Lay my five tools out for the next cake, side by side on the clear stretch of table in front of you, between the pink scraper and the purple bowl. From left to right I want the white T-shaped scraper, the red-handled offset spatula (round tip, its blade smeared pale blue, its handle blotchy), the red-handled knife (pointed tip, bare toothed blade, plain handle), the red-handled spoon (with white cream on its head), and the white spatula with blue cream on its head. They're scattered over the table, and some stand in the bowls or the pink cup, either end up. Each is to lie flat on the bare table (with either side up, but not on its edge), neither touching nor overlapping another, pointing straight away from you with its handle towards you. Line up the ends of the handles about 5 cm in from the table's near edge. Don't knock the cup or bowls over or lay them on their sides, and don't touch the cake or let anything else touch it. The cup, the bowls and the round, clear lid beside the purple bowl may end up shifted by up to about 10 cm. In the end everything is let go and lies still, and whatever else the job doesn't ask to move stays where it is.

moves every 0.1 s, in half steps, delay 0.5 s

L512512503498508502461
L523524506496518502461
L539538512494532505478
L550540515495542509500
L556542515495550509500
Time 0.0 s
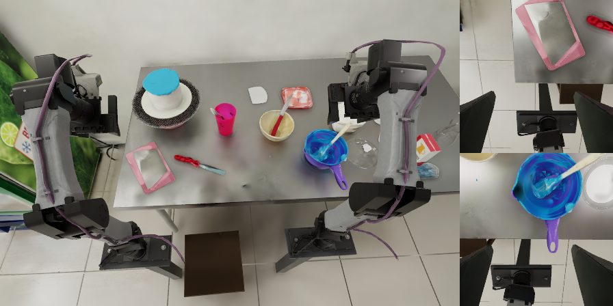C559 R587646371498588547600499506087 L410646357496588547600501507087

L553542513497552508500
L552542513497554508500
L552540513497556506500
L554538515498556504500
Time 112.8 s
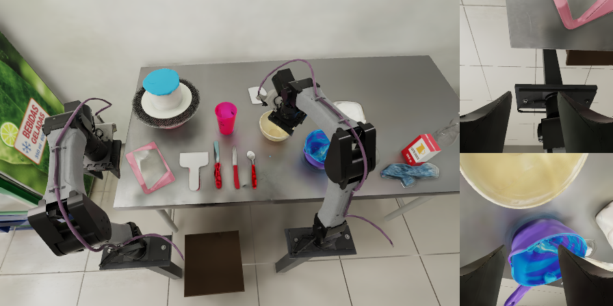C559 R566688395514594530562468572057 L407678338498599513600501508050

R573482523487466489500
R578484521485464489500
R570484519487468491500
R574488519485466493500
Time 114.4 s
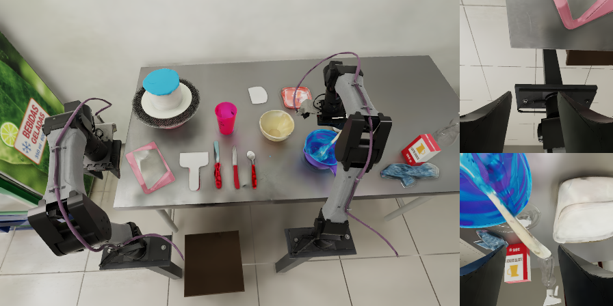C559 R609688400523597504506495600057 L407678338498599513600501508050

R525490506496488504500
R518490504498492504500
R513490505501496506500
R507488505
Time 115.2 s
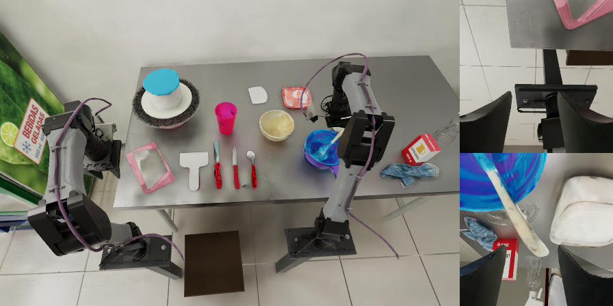C559 R614689400523597499494502600057 L407678338498599513600501508050

R502492502
R500494500
R500496500
hold
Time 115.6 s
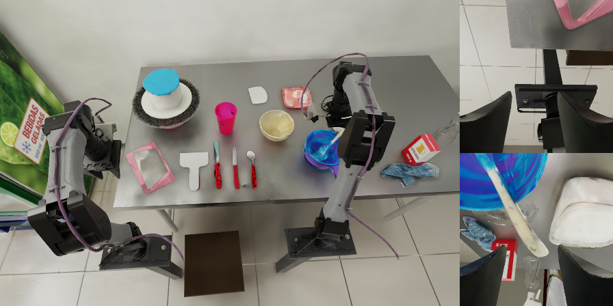C559 R614688400521598500494501600057 L407678338498599513600501508050

hold
hold
hold
R499508492498500498500
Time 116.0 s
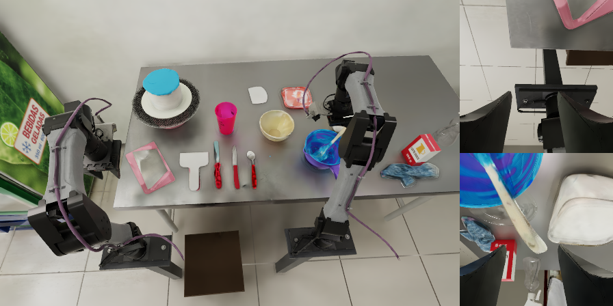C559 R614688401520598501494500600057 L407678338498599513600501508050

R499518486494500499500
R498528478492500497500
R499540472489502495500
R500538476491502495500
R500530480495502492500
R503522488499502492500
R505518489501502490500
R507506487503502492500
R506500483503502492500
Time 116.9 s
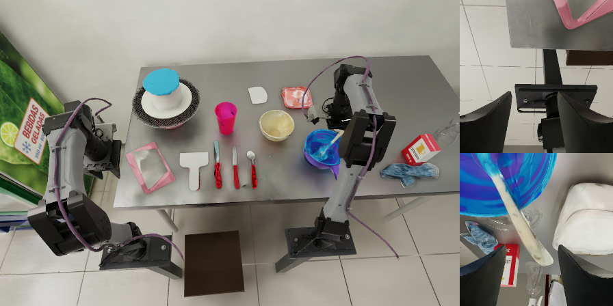C559 R614693398519598496494505600057 L407678338498599513600501508050

R508490477503502492500
R510484475505502491500
R513482467505502491500
R518484460503502494500
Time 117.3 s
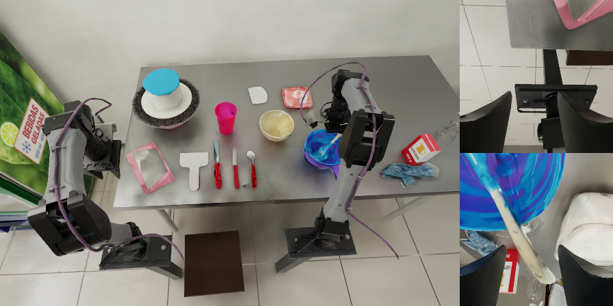C559 R615698398520598496494505600057 L407678338498599513600501508050

R523488452501502494500
R523490448501500494500
R521492446499500494500
R517492450499498494500
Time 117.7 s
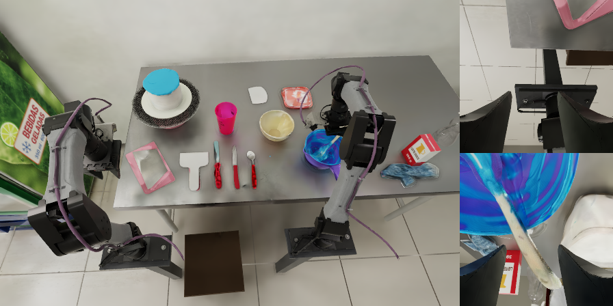C559 R615697396521598497494504600057 L407678338498599513600501508050

R514494462501498494500
R513496467501498494500
R511498469499500494500
R511498469
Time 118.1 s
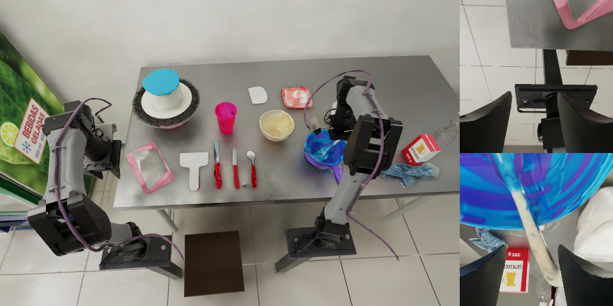C559 R618696388521598498496503600057 L407678338498599513600501508050

R510498475499500494500
R510496477501500494500
R512496477501500494500
R514496481503500494500
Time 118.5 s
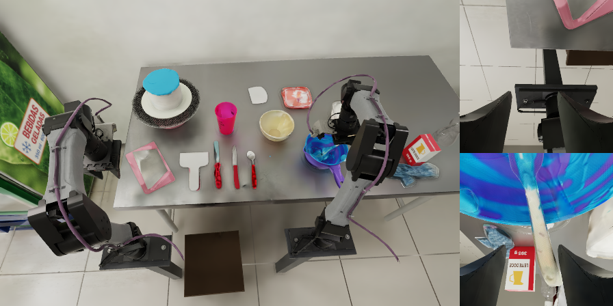C559 R619696385521598498496503600057 L407678338498599513600501508050

R517496486503498494500
R513498489501498494500
R509498487499498494500
R505498487
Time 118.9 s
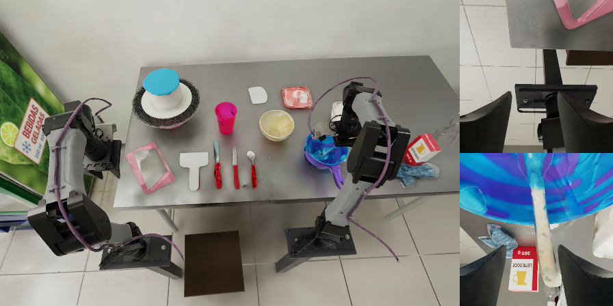C559 R620696383522598498496502600057 L407678338498599513600501508050

R505498487
R505498487
R505498487
R503498490
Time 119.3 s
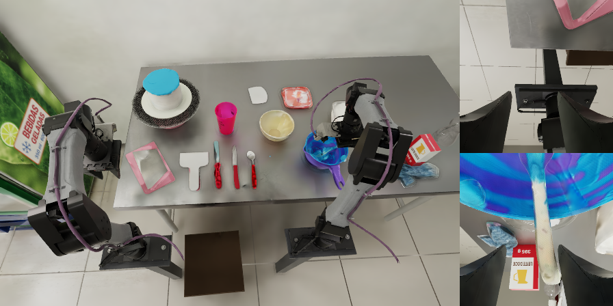C559 R622696383522598500495501600057 L407678338498599513600501508050

R503498494
R502498496
hold
hold
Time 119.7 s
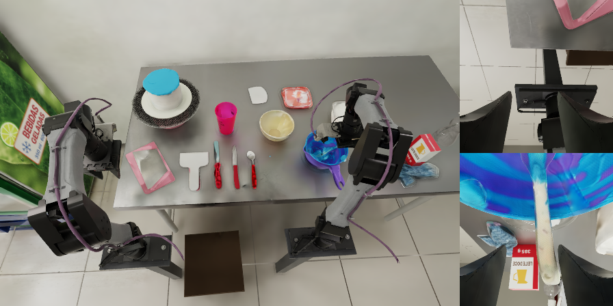C559 R622696382523597500495501600057 L407678338498599513600501508050

hold
hold
R499502506502500500460
R499502512502500500460
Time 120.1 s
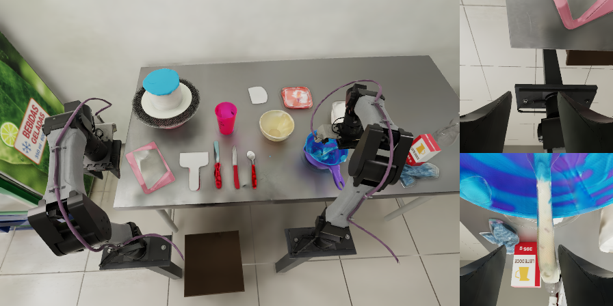C559 R622695381524597500495502600057 L407678338498599513600501508050

R497504514500500500460
R497504512498500502480
R499504510498502500481
R499504512500502500481
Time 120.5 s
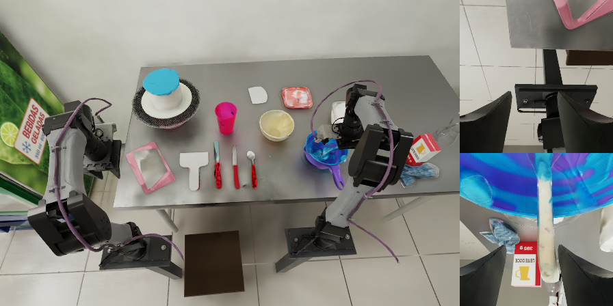C559 R623695382525597500495501600042 L407678338498599513600501508050

R501504512
R501504510
R501504510
R501504510
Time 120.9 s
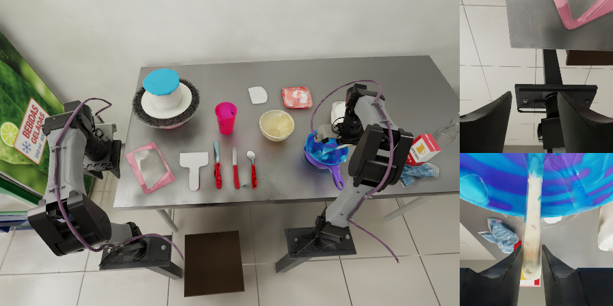C559 R623695382525597501495501600020 L407678338498599513600501508050

R499504510
R499504506
R498502502
R496502500
R496502500
R496502502
hold
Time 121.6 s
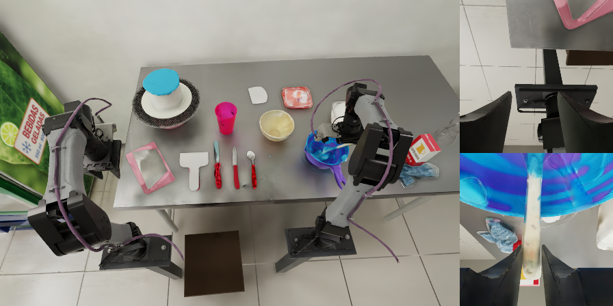C559 R623695383525597501496500600020 L407678338498599513600501508050

hold
hold
hold
hold
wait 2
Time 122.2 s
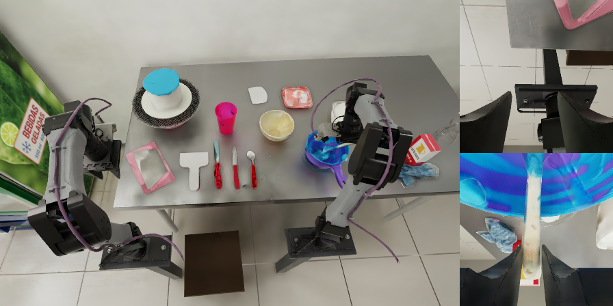C559 R623695384526597501496500600020 L407678338498599513600501508050

R500488500504498500490
R502472500508500499490
R506450499518500496490
R510428501526502495490
R512400497537502492490
R516382494545504490490
R507378487551506489490
R502386476549508491490
R491410469548514495490
R481432468546516502490
R455468476539518510490
R429494489534514517490
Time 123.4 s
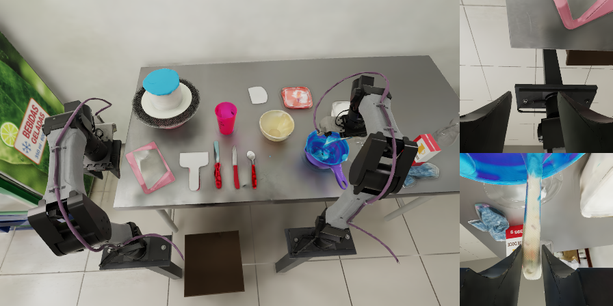C559 R624679386531593521496479598020 L407678338498599513600501508050

R423508495528512519490
R425516491522512522490
R425516489520512524490
R421516490520510524490
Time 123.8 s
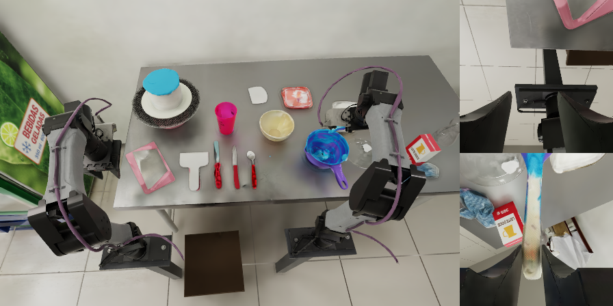C559 R619666384534583544501453588020 L407678338498599513600501508050

R418520488521510526490
R420524484517510527490
R422524481515510527490
R424528479513510529490
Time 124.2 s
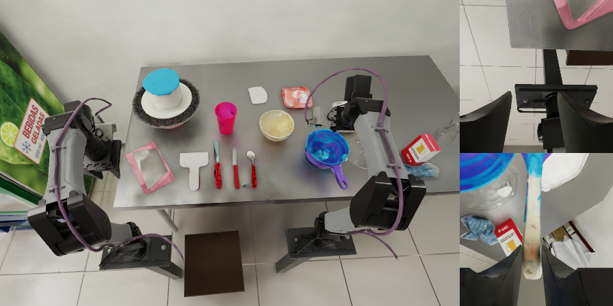C559 R607668386528581551507445583020 L407678338498599513600501508050

R425530475513510529490
R427532473511512529490
R429536469507512527490
R433540468505512528490
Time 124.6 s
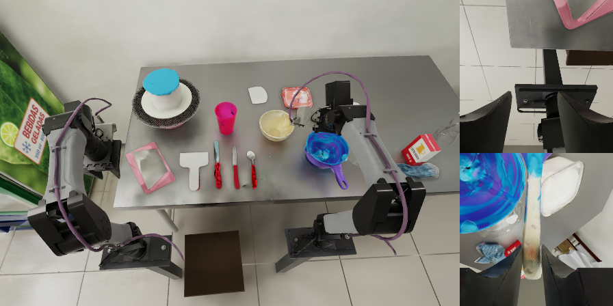C559 R593672386519580557514441579020 L407678338498599513600501508050

R434542466505512526490
R438546464502512524490
R442548459498510522490
R448550461498510520490
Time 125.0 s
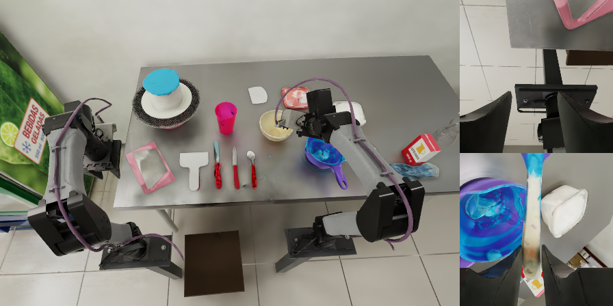C559 R578678384510580559523440577020 L407678338498599513600501508050

R452554458496510518490
R453560454494510517490
R457564452491512515490
R461568450490516517490
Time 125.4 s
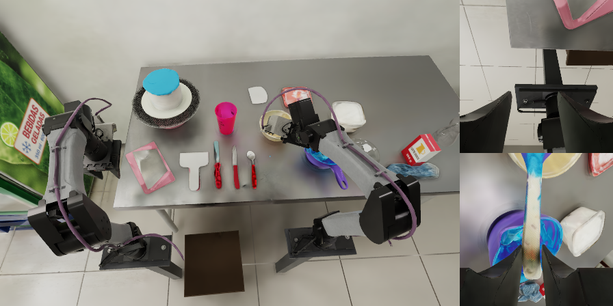C559 R566686380501581558530444577020 L407678338498599513600501508050

R467570447488522517490
R471566447490524517490
R479558450490534521490
R487552453490542523490
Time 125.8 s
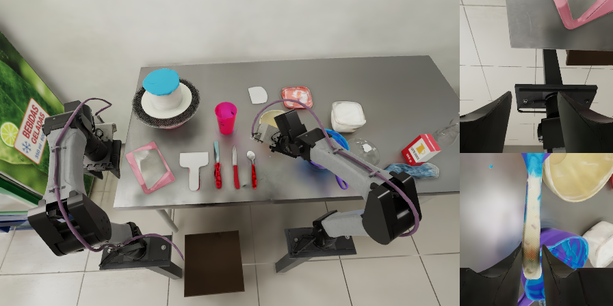C559 R555694374495583556536449578020 L407678338498599513600501508050

R494544458490550525490
R496538462493552527490
R499532468495554527490
R499530470495554527490
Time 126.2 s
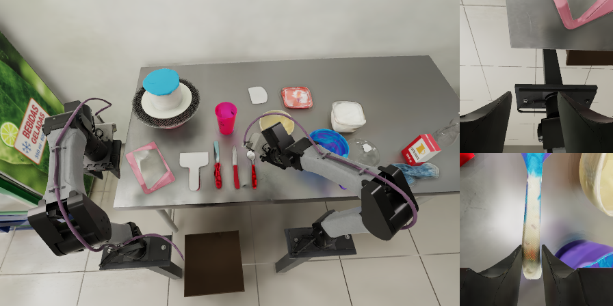C559 R548704367491586551545458579020 L407678338498599513600501508050

R499528474494556525490
R499526474494556525490
R500526478494556525490
R500524480494556525490
